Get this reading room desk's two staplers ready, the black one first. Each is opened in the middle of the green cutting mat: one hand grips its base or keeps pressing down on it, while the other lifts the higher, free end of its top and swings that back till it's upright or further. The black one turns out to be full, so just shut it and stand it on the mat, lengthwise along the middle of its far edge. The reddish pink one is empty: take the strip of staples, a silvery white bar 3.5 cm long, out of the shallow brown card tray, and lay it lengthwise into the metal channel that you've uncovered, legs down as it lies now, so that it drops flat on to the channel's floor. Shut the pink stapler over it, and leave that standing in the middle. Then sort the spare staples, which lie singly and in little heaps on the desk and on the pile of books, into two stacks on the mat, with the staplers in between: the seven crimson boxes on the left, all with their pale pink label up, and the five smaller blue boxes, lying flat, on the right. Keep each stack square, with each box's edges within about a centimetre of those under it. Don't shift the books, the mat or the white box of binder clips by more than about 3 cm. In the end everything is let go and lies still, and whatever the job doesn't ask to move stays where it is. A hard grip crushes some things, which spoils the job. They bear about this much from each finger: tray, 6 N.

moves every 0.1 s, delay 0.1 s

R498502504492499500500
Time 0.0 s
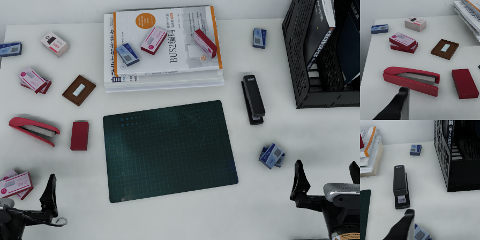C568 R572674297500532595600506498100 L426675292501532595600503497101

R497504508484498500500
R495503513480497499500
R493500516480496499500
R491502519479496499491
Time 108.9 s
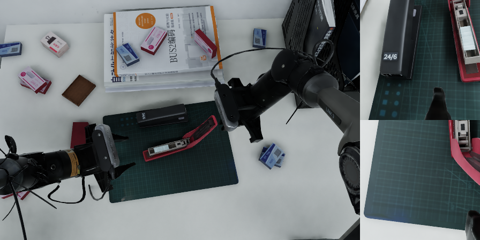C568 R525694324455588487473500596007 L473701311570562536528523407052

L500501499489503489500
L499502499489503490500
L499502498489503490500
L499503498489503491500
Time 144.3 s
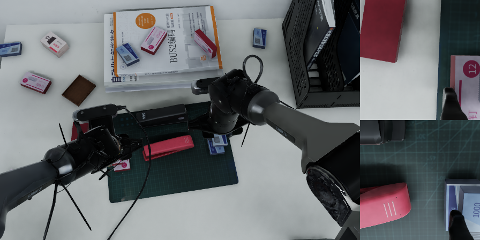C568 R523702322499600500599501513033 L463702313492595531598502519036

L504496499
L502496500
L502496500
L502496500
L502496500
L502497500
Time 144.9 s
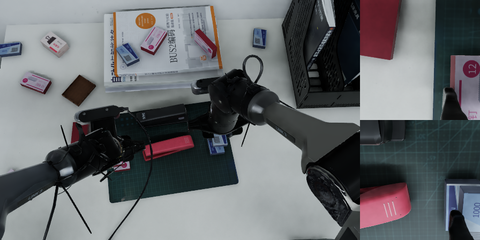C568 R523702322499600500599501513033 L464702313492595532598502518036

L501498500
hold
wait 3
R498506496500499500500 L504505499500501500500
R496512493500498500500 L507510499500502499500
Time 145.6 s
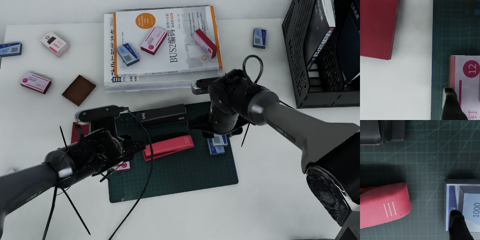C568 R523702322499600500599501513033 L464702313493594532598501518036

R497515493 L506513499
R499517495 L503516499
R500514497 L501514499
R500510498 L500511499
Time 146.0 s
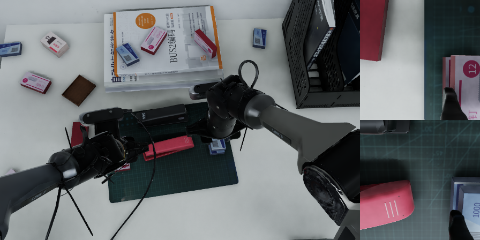C568 R522706320500600500599500515033 L466704313495594533599500516036

R500507498 L500508499
R500506498 L499507499
R501506498 L499507498
R501505498 L499506498
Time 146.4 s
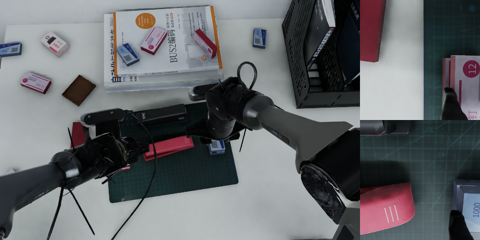C568 R522707320499600500599501515033 L466705313495594533599499516036

R501505498 L499506498
R501505498 L499506499
R501504498500500500527 L499504499500500501527
R500502499500500500527 L499502499500500501527
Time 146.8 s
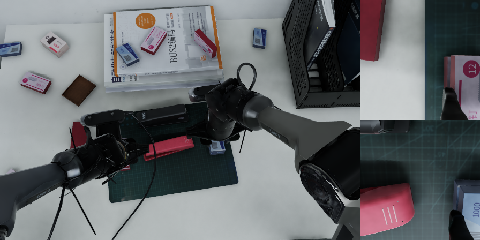C568 R522708320500600500599500515043 L466706313495594533599500516047

R500501500500500500516 L499501500500500501515
hold
hold
hold
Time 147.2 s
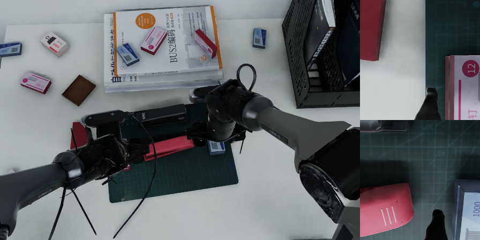C568 R522708320500600500599500515059 L466707313494594533599500516062

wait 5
R500489500 L501490496
R500477500 L501481493
R497465507502497503500 L496473496500496500500
R493456514504495506500 L491469501500492499500
R488461523505491509508 L484476511499487499500
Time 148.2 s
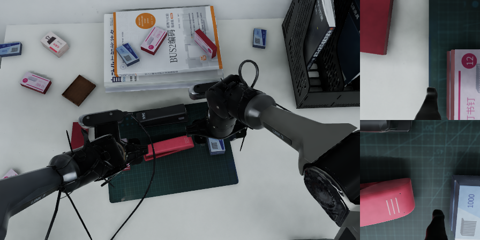C568 R521701321498600501598501518059 L465701311492594533598502518062

R486468528506489511508 L479485519499484500500
R485473530506488511509 L475491524499482500500
R485476531507487511506 L475494525499482500500
R484479532507486511508 L474497524498482500500
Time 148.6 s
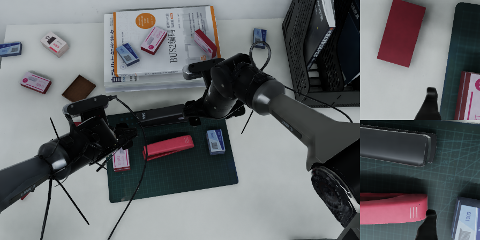C568 R517693330488599507595510529070 L458697317486594531595503532062

R484481532507486510505 L474497524498482500500
R484482532508485510507 L474497524498482500500
R484481532509485510506 L475497525499482500500
R483482533510484509508 L475497525499482499500
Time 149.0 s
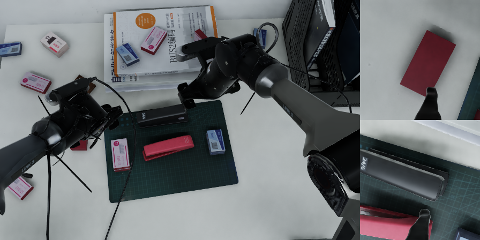C568 R511688341474596512587517547081 L448697326479594525586506551062

R483482535511484509506 L474497524499482499500
R482482536512484509508 L474496524500482499500
R483482537513484509506 L474496524500483499500
R482482537514484508505 L475496524500483499500
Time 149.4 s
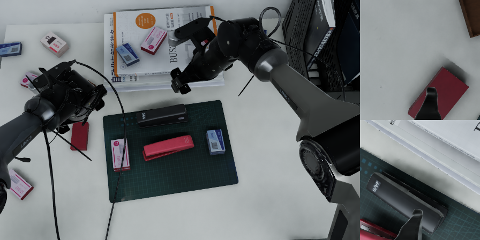C568 R507685350465592516577519561090 L440696333475594521576506564062

R482483538515484508500 L474497524500483499500
R482483538515485508500 L474497524501484498500
R483484538516485508500 L474497524501484498500
R483484538517485507500 L475496524501484498500
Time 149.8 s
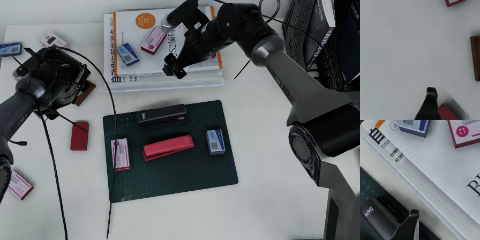C568 R501682362454587521563515576093 L432696341471594517565506576062

R484484537518485507500 L475496524502485498500
R486486531515487506500 L475496524502485498500
R490488524512490505500 L476496522502487498500
R493489516509494503500 L483496516501490498500
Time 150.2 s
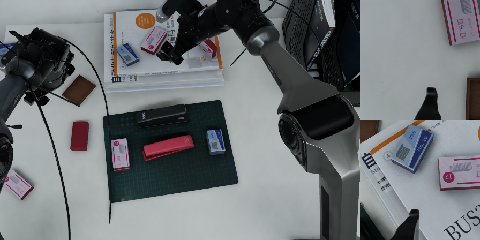C568 R495680372446580526549505587093 L423696350469594515552504585062

R496490510506497503500 L486496513501491498500
R498490506504499502500 L488497511502492498500
R499490505503500502500 L489497510502492498500
R499490505502500502500 L490497509502493498500
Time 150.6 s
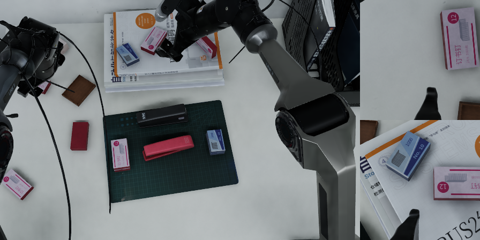C568 R494680374444578527546502589093 L418696354469594513545503589062

R499490504502500502500 L492496508501494499500
R499490504 L493496507501495499500
R500493502 L493497506501495498500
R500494501 L492497506501495498500
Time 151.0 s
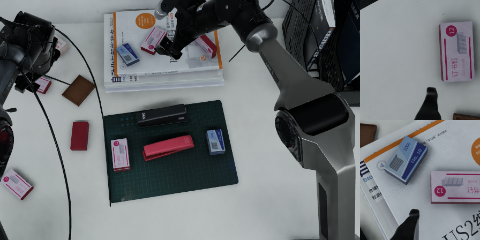C568 R494679375443577528546501589093 L416695357468594513541502591062

R500497500 L493497506502496498500
R500498499 L496497504501497499500
R500498499 L498497502501497499500
L499497502
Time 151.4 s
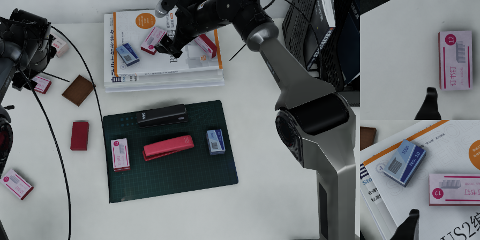C568 R494678376443577528546501589093 L414696358468594512539501592062

L499497501
L499496501
L499496501
L499497501
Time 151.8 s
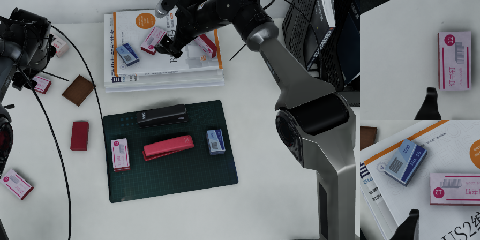C568 R494678376443577528546502589093 L414695358468594512538501593062

hold
hold
hold
hold
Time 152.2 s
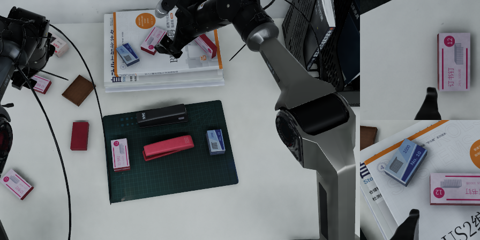C568 R494678376443577528546502589093 L413695358468594512537500593062

L497508501
L494517502
L491527504
L489534504
L489535504
L489532504
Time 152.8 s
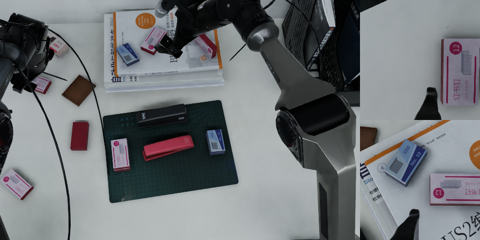C568 R494678376443577528546501589093 L411704359469595511535500594062

L491526504
L492521503
L495513501
L497508500
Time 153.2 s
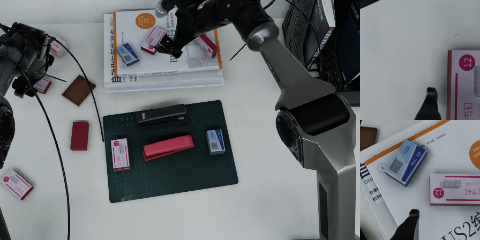C568 R494678376443577528546501589093 L408710360470595512535500594062

L498505499
L498504499
L498504499500501501494
L498504499500501501494
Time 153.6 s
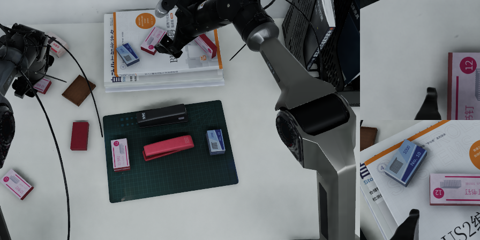C568 R494678376443577528546501589093 L408710361469594512535500594061

L499503499500501501489
L499502499500501500489
L500501499500500500489
L500500500500500500489
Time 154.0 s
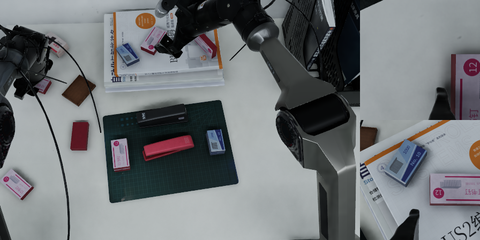C568 R494678376443577528546501589093 L408711360469594512536500593046

L500500500500500500489
L500500500500500500489
L500500500500500500489
L500500500500500500494
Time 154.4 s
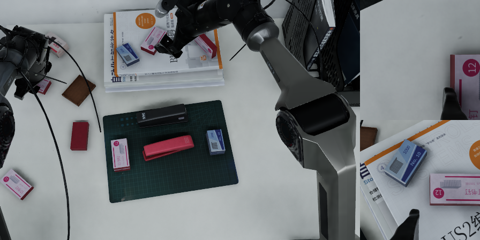C568 R494678376443577528546501589093 L408711360469594512536500593036

L500500500500500500494
L501490499500500500494
L501479499500501500505
L509476492499504500500
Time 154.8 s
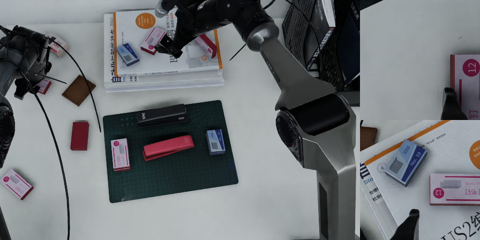C568 R494678376443577528546501589093 L408711360469594512536500593036

L517473487499507500500
L524479481498509499500
L530488477497511499500
L532493475497512499500
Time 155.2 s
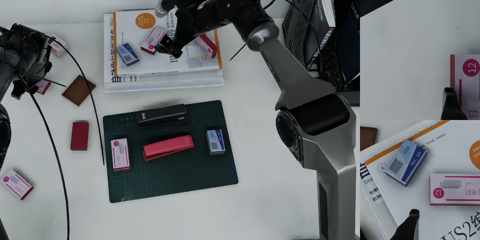C568 R494678376443577528546501589093 L412704355469594512544503590036

L532494475498513499500
L532493477499513499500
L532492479499513499500
L532492479500514499500
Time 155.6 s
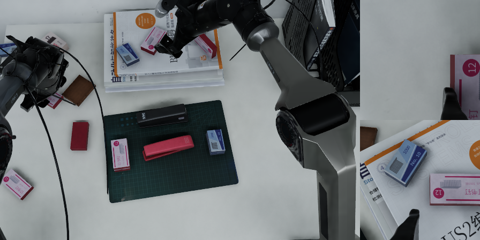C568 R494678376443577528546501589093 L421704347470595512554506584036

L531493478500514499500
L531493478501515499500
L531493478501515499500
L531493478501515499500
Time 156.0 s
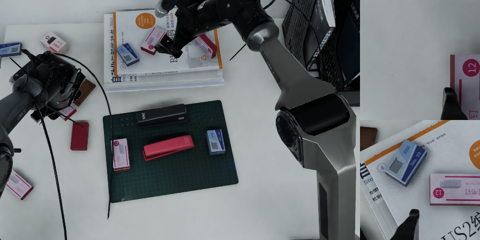C568 R494678376443577528546501589093 L430703339473595515566507575036

L530493479501516499500
L530493479502516499500
L530493478502517499500
L530493478502517499500
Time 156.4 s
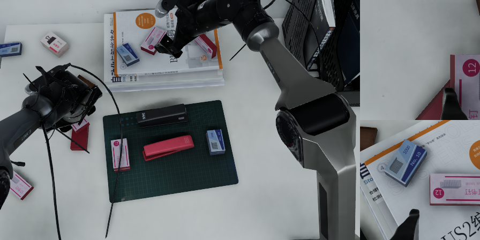C568 R494678376443577528546501589093 L439702332477595519577506563036

L530493478502517499500
L530493478502517499500
L530493478503518499500
L529494478503518498500
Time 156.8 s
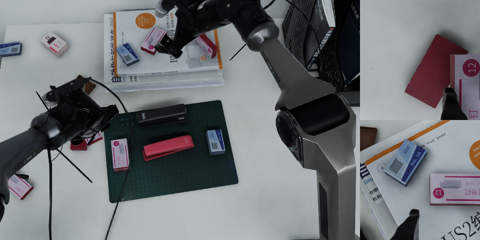C568 R494678376443577528546501589093 L450700323482595525589505546036

L527494480503517498500
L520494486502512498500
L518495488502511499500
L516495489502510499500
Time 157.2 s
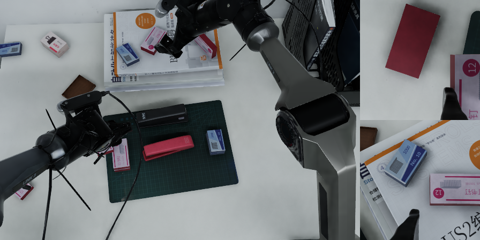C568 R494678376443577528546501589093 L457700318487595528594503533036

L515495490502509499500
L513495492502508498500
L511495493502507498500
L510496494502506499500
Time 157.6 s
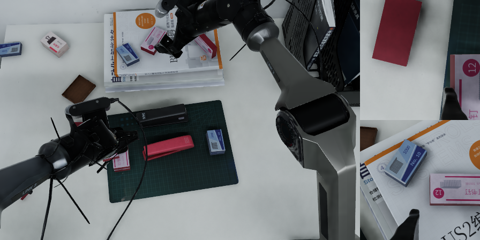C568 R494678376443577528546501589093 L460699315490595530597502526036

L510496494501506499500
L510496494501506499500
L509495494501506498500
L507496496501504498500
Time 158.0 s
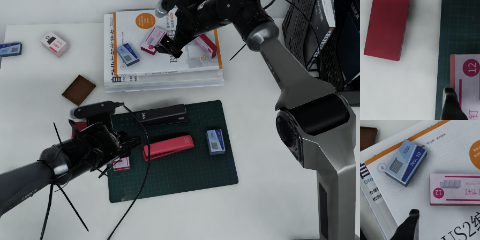C568 R494678376443577528546501589093 L462699313491595531598502521036

L505496498501502499500
L505497498
L504497499
L503497499
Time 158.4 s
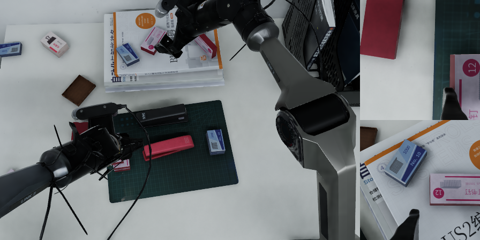C568 R494678376443577528546501589093 L463699313493595532598502518036

L503497499
L502497500
L502497500
L501498500
